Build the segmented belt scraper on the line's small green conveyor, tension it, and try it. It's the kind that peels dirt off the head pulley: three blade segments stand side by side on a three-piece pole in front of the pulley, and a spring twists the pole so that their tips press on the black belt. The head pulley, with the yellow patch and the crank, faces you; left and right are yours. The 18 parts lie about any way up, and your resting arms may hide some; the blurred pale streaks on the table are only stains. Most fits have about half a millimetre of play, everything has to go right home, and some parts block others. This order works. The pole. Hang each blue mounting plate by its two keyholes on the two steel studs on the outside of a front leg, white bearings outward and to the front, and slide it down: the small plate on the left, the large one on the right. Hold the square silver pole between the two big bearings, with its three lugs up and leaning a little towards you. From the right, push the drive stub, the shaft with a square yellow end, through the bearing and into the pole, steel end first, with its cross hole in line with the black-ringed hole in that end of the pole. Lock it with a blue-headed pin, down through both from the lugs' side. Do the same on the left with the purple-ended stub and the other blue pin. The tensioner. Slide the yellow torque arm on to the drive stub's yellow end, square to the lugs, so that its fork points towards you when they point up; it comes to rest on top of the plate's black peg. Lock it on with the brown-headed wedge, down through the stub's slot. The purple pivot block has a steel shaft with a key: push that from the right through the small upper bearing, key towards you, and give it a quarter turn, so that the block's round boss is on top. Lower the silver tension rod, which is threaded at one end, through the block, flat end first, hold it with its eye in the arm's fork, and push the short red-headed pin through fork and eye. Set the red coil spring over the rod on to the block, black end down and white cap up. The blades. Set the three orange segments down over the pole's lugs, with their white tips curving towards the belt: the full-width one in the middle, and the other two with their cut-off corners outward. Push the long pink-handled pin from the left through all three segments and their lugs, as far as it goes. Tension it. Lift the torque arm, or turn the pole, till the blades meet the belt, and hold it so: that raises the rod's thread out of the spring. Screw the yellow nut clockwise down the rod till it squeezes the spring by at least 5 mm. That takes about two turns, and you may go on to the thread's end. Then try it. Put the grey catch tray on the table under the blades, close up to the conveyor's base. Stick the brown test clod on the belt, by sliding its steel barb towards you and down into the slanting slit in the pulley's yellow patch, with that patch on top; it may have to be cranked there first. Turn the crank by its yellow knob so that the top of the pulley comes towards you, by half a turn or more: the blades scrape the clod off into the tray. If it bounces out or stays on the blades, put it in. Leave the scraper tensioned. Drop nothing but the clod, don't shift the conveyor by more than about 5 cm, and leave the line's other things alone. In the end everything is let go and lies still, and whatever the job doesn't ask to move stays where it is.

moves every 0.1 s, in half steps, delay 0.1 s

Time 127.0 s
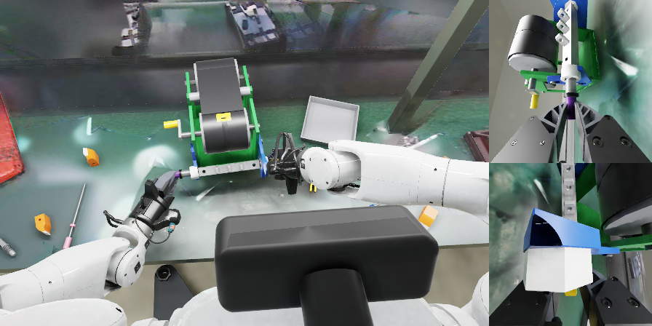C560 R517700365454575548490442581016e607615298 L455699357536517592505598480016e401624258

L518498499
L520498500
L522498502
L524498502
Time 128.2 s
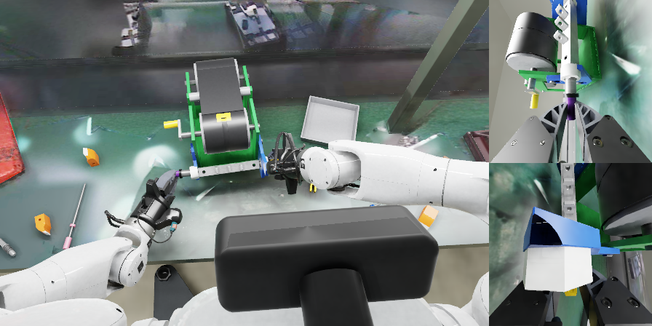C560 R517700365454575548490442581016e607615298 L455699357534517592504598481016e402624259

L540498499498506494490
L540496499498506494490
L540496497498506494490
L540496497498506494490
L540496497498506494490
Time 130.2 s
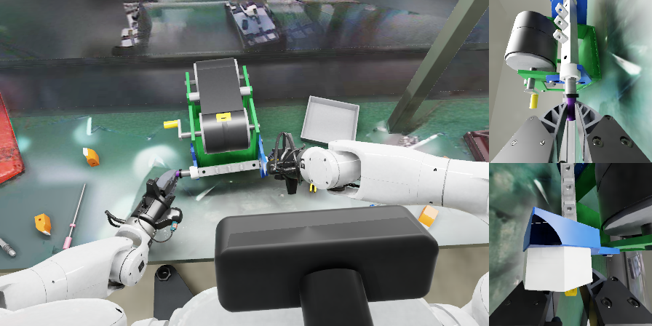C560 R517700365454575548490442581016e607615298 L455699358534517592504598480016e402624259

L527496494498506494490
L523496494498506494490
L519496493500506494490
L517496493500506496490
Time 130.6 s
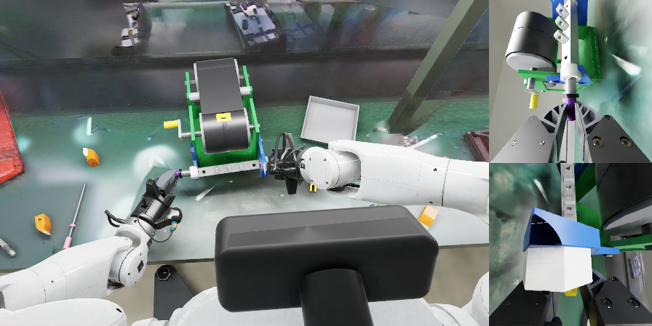C560 R517700365454575548490442581016e607615298 L455699358535517592505598480016e402624259

L515496493
L511498493
L507498492
L503498492
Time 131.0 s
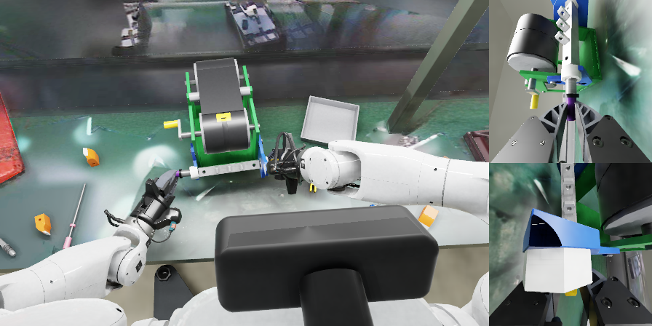C560 R517700366454575548490442581016e607615298 L455699357536517592505598480016e401624258

L500498494
L500500494
L500500496
L500500496
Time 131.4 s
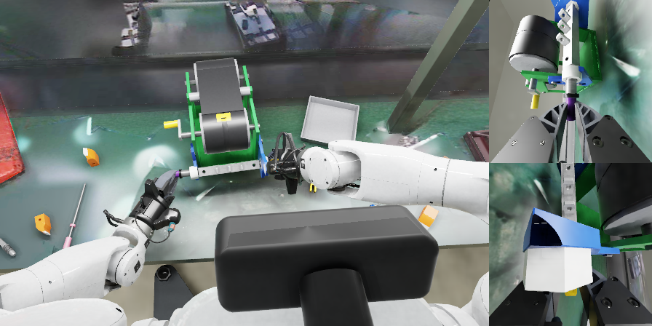C560 R517700366454575548490442581016e607615298 L455698357537517591506598480016e401624258

L500500496
L500500496
L500500496
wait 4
R500500500500500498490
R500500500500502498490
hold
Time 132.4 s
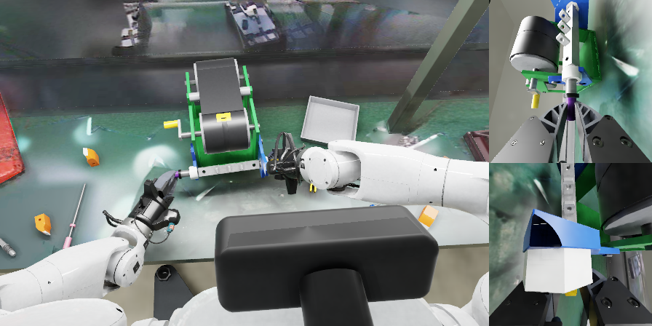C560 R517700365455575548490442581016e606615298 L455698357537517591506598480016e401623258

hold
hold
hold
L500500500500494502490
L498500500500490506490
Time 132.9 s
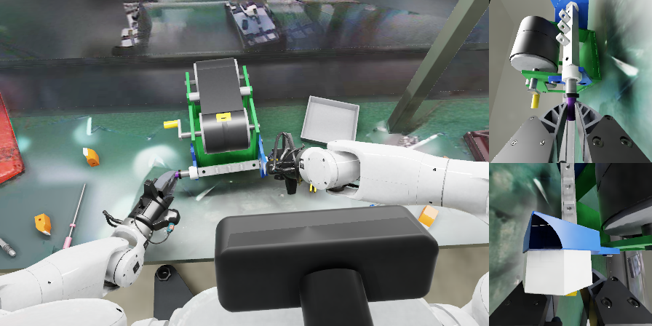C560 R517700365455575548490442581016e606615298 L455698356536517592505598480016e401623258

L500500502498494504490
hold
L496500504
L496500504
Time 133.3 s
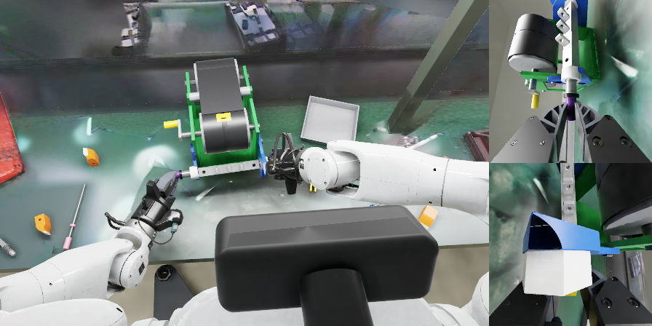C560 R517700365455575548490442581016e606615298 L455698356533518593504598479016e401624258

L496500504
L496500502
L496500502
L496500502
L496500502
L496500502
L496500502
L496500502
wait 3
L500500502502498500490
L500498500504498500490
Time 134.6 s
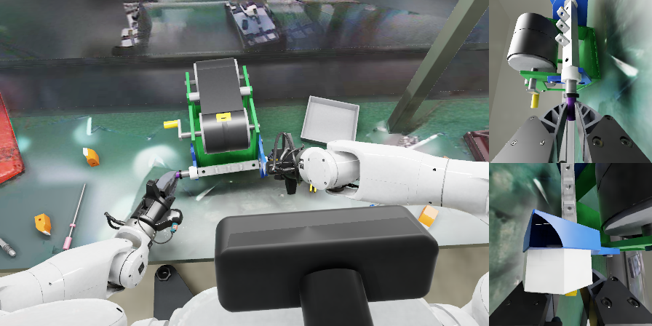C560 R517700365455575548490442581016e606615298 L455699356533518593504598479016e401624258

L504500498
L508500501
L508500501
L508500501
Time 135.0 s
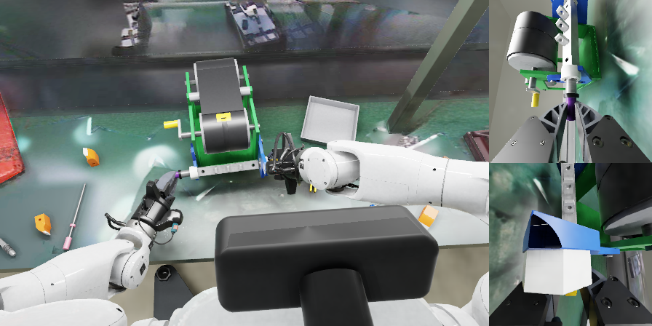C560 R517700365455575548490442581016e606615298 L455699356532517593504598481016e401624258

L508498503498502500490
L510498503
L510496501496502500490
L510496501
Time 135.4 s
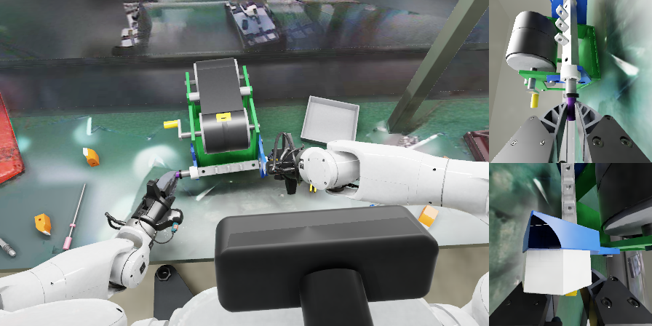C560 R517700365455575548490442581016e606615298 L455699357532519593504598479016e401624258

L512496501
L512496499
L514498499
L516498499502500498490
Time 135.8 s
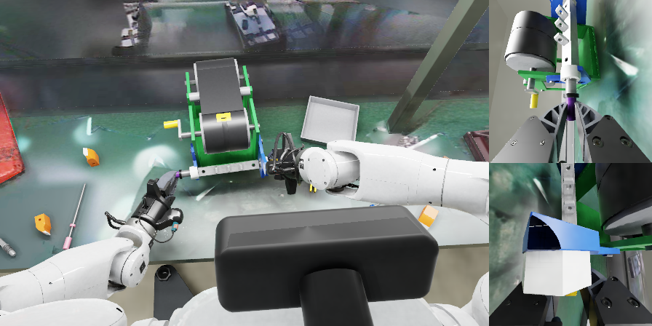C560 R517700365455575548490442581016e606615298 L455699357532520593503598478016e401623258

L516498501504500498490
L518500501504502498490
L516498501
L516498501
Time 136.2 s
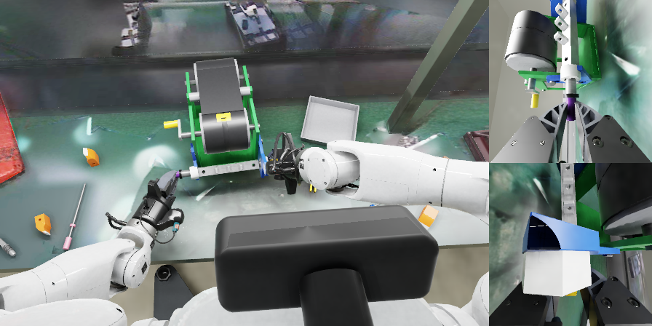C560 R517700365455575548490442581016e606615298 L455699357531518593503598480016e401624258

L516498499
L516498499498502498490
L516498499
L518498499
L518498499
L516498499
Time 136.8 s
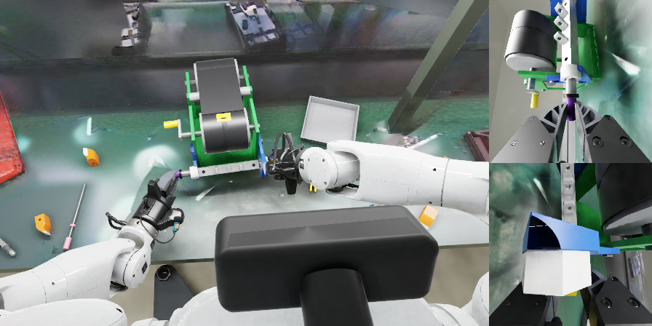C560 R517700365455575548490442581016e606615298 L455699357531518593503598480016e401624258

L516498499
L516498499
L516498499
L518498499
L516498499
L516498499
L516498499
L518498499
L518498499
L512498499
L510498499
L508498497
L504498496
L500498496
hold
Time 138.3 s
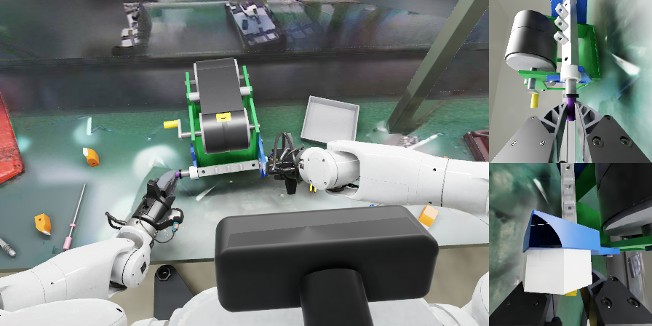C560 R517700365455575548490442581016e606615298 L455699357532518593503598480016e401624258

hold
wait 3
L500500498500496500490
L500500500498492502490
hold
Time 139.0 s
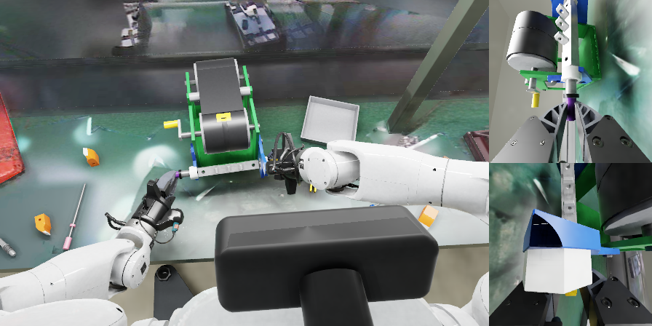C560 R517700365455575548490442581016e606615298 L455698356530518593504598480016e401624258

hold
hold
hold
L502498500504500500490
L504498498508500501490
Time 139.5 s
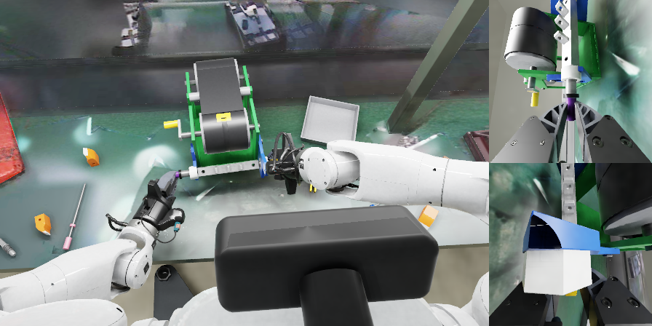C560 R517700365455575548490442581016e606615298 L455698356529519594503598479016e401624258

L506500498506500500490
L506502500
L506502502
L506502504498502500490
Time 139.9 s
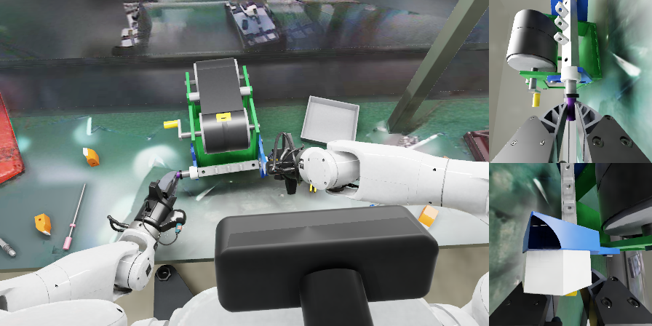C560 R517700365455575548490442581016e606615298 L455699356528516594503598482016e402625258

L506500504494502500490
L506500504492500499490
L508498503492500497490
L508496501492500497490
